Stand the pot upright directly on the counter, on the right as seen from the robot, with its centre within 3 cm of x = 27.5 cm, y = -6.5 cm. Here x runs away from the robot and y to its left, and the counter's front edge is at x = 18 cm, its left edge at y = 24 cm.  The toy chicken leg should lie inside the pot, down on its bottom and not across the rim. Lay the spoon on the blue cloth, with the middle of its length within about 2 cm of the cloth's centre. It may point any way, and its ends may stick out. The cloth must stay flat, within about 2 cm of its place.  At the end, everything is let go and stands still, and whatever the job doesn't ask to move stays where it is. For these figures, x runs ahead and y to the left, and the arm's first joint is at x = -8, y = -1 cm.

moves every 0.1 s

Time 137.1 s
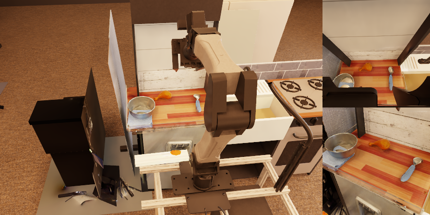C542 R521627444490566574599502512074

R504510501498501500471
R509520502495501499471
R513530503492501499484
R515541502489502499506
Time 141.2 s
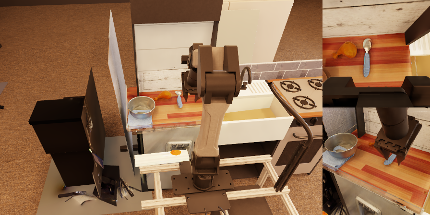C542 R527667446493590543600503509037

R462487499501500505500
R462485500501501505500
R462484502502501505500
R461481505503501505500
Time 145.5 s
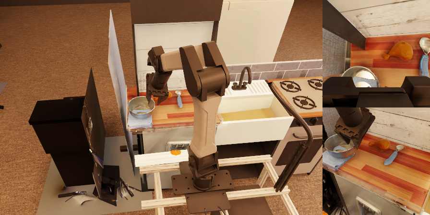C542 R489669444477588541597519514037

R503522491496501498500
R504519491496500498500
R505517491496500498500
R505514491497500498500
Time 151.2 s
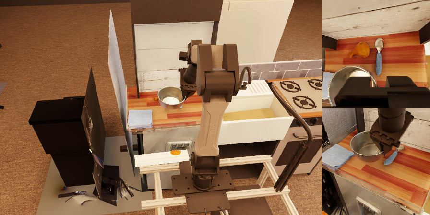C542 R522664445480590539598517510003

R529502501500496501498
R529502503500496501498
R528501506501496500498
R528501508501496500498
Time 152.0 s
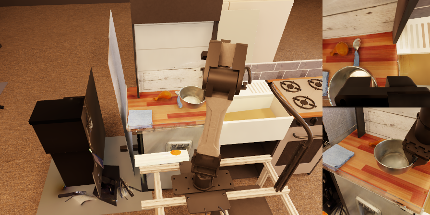C542 R544664446480590539598518510003

R529510509500496500498
R518510507500497501498
R511516505499497501498
R506520505500497501498
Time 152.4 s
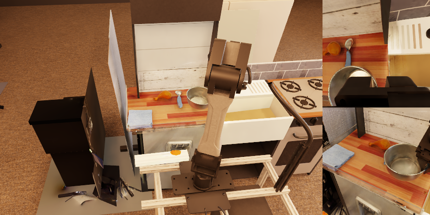C542 R551665447480590539598517512003

R506524506
R504521502
R499524496496499502498
R496525496496499502498
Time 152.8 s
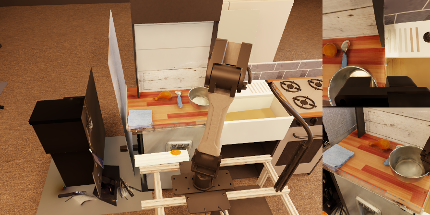C542 R553668449480589542598516513003

R496526496496499502498
R496526496495499503498
R495525496496499503498
R495525496496499502498
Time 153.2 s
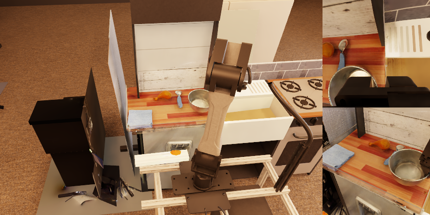C542 R553671449480589541598516513003

R495524495496500502498
R496521495496500502498
R496519495496499502498
R496517496496499502498
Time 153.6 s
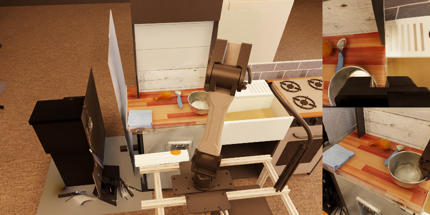C542 R553673449480589541598516513003

R496516496496499502498
R496516496496500502498
R496515497496500502498
R496513496497500502498
R497507498
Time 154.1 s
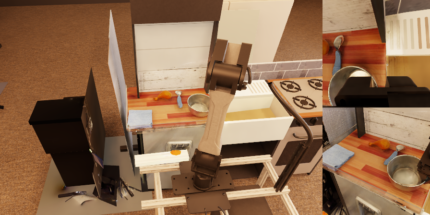C542 R552676448478590538598518513003

R498502500
hold
hold
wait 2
R500500501500500500520
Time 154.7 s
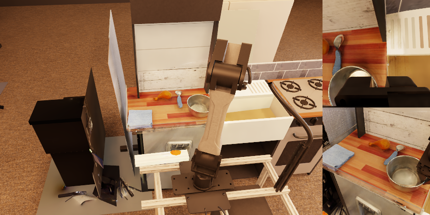C542 R552677448478590538597519513005

R500499501500500499520
R500499501500500499516
hold
hold
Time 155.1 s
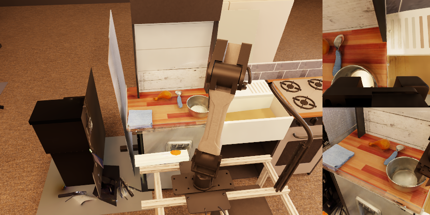C542 R552677448478590538597519513021

hold
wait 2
R504485502
R506471504
R504460508502500499523
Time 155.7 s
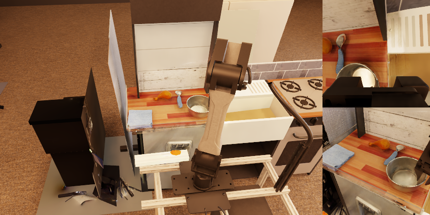C542 R552673448477591535597520512027

R501456512504500497523
R489466509505501494511
R478474509506501492500
R471480507507502490500
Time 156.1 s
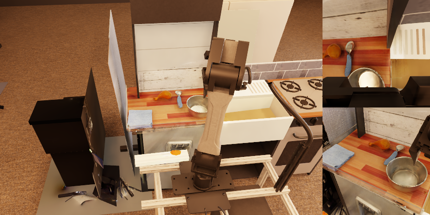C542 R547665452481590539598514514044

R470488502505504490500
R471495496503506490500
R473499495502507490500
R474499496503507490500
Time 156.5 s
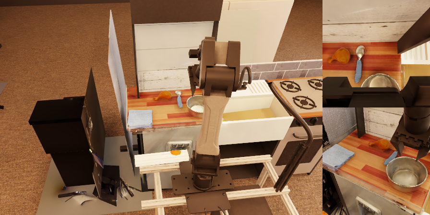C542 R535665453490590543599504514044

R475497497504507489500
R477497497504507490500
R481496497504507491500
R487496497504506492500
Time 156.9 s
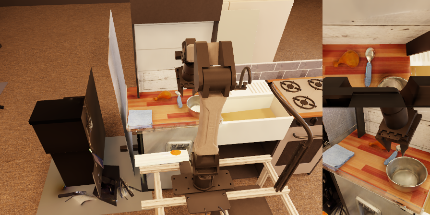C542 R525666454499589545599495512044

R495495497503505494500
R497496497503504495500
R497496497503504496500
R494497496502503496500
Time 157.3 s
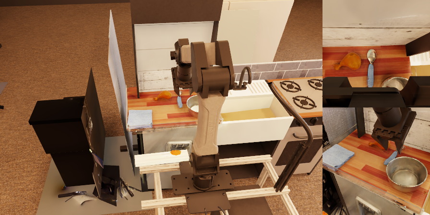C542 R522666454505588547599490508044

R493498496502502497500
R494499496502502497500
R495499497501502497500
R495500496501502497500
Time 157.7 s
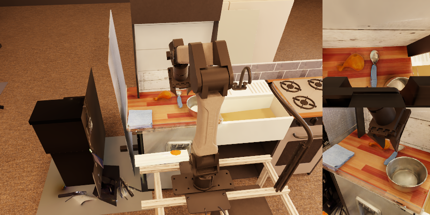C542 R519665455508587549599487507044

R498500496500502497500
R500501496
R502501496
R502501496
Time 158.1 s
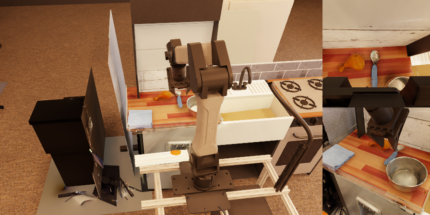C542 R519665455510586550599485506044

R501501496
R501501496
R501501496
R501501496
R501502497
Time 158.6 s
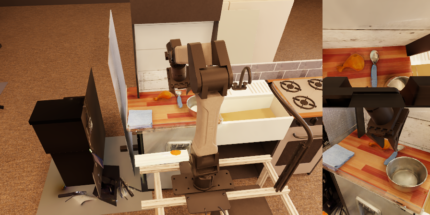C542 R519665454510586549599485506044

R500501497
R500500498
hold
hold
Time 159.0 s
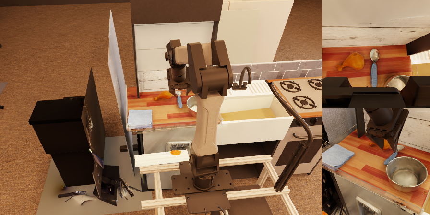C542 R519666454511587549599485506044

hold
R500501502
R500503505501500501500
R499504507501499502500
R499506509
R499508510500499503500
R499511510499499503500
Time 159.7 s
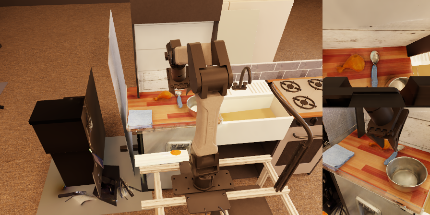C542 R519666455510586550599485506044

R499511510499499503500
R500509512
R501507513
R501507515500499503500
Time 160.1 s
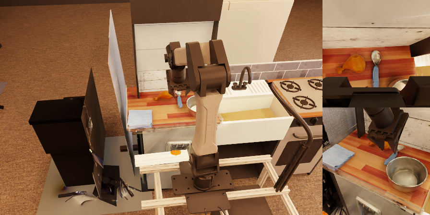C542 R518669456509587548599486506044

R501507516500499503500
R500505518501499503500
R499502521503499504500
R499500521503499504500
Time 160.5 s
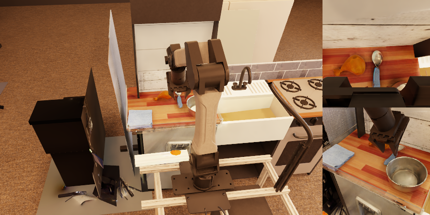C542 R518672457508588547599488506044

R500501520503499503500
R500503519502499503500
R500504519502499503500
R501504519503499503500
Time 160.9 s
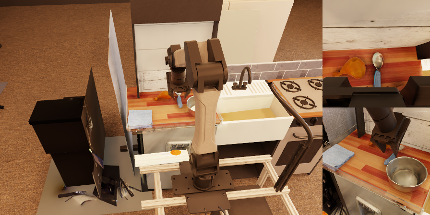C542 R518674459506588547599489506044

R501504519503499503500
R501504518502499502500
R501505516
R501504516502498502500
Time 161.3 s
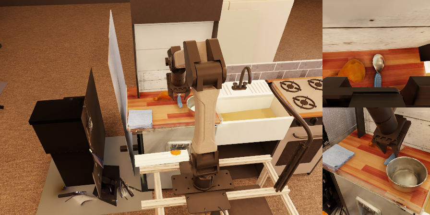C542 R518676460506588547599490507044

R501504517503498502500
R502505516503499502500
R502508514
R502510512
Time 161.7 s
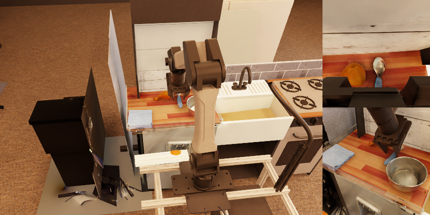C542 R517677462505587549599491507044

R502511510
R503511509
R503509507
R503508505
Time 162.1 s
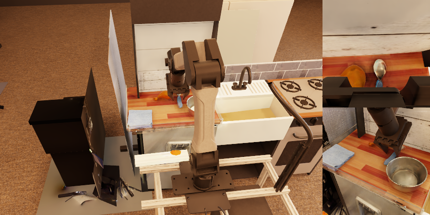C542 R517679464505587549599491507044

R503507505
R503507505
R503505504
R502502504
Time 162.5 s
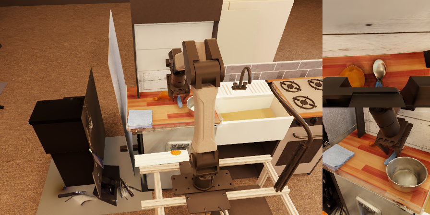C542 R517680464503587549599492507044

R501502504
R501502503
R500500500
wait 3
R501499502
R501498504
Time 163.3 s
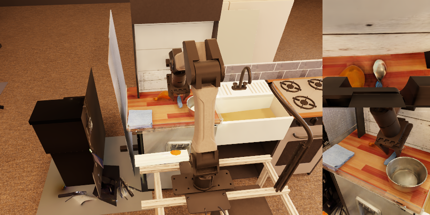C542 R517680464502587549599493508044

R501498504500501499460
R501498504500501500460
R503497502500501499472
R504497502501501498486
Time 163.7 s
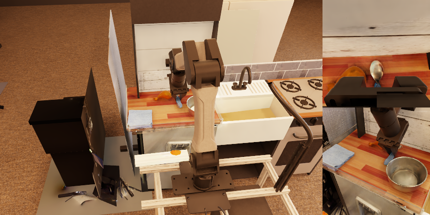C542 R517680464501587548599494509016

R504497502501501498486
R504497502500501498486
R502485500
R500472499
R495466497503501499490
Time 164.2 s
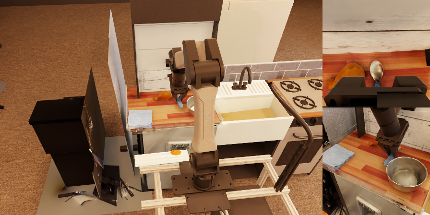C542 R518679462503590544599492509016

R489461497506501500490
R485461492507501501490
R480463492507501501490
R480469490506501502490
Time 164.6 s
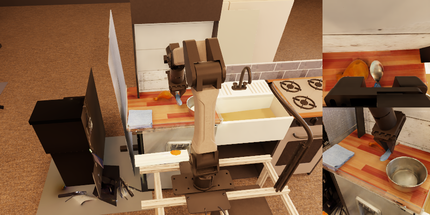C542 R515673460504589545599491509016

R486478492505501502490
R489481492505501502490
R490483490504501501490
R489484487503501501490
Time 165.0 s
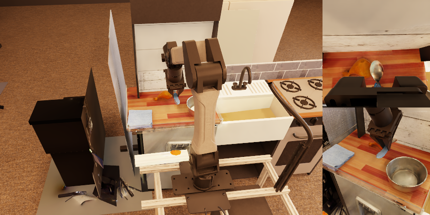C542 R513671459504588547599491508016

R488485487503501501490
R490486486
R490486486
R491487487
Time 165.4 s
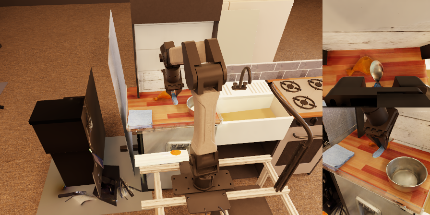C542 R511670457505588547599491508016

R493488489
R494488491
R495489491
R495489492
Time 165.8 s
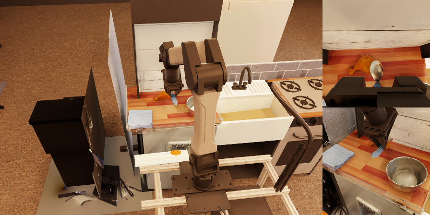C542 R511669456505588547599491507016

R495489492
R496490495
R498494497
R499499497
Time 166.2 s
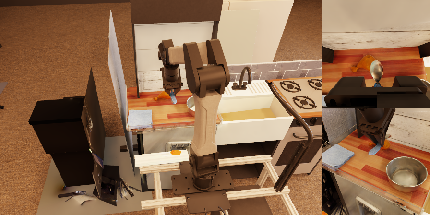C542 R510666455504587549599492507016

R500502498
hold
hold
hold
R490501494500492500490
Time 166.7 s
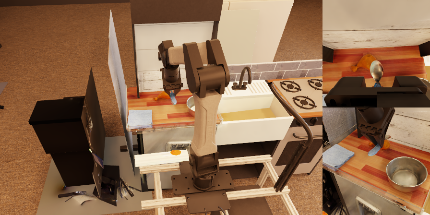C542 R509667454504587549599492507016

R480501488500484500490
R472500484500478501490
R468498485501474501490
R467498486501473502490
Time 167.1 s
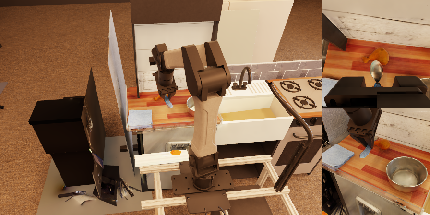C542 R502667448496588548596491526016

R467499485501473502490
R467500485501472502490
R467499484501472502490
R467499484501472502490
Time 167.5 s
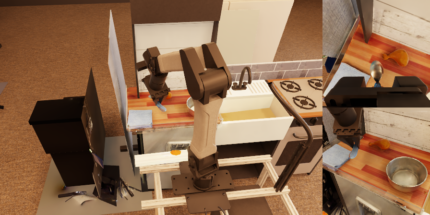C542 R492668442483588544586491550016

R467499484501472502490
R467500484501472502490
R467501484501472502490
R476500490501480502490
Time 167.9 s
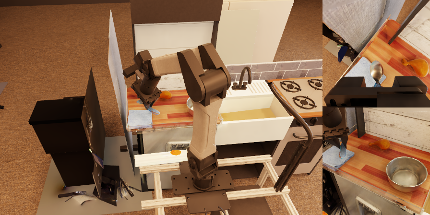C542 R483669436472588538571492570016

R480504492501484502490
R482508494501487502490
R482511492501487501490
R487509494500490501490
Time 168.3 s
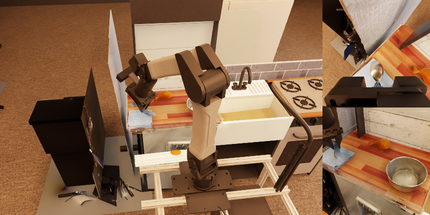C542 R478670433467587536562492578016

R492512497499494501490
R495513500500496501490
R496515500499497500490
R496517498498497500490
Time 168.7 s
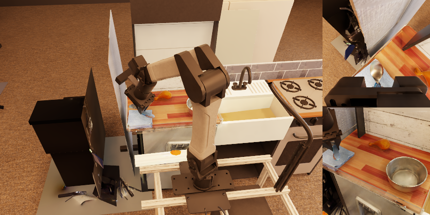C542 R477671433465586536561491579016

R495517499498497500490
R496519498498497499490
R497520497497497499490
R497517498497497499490
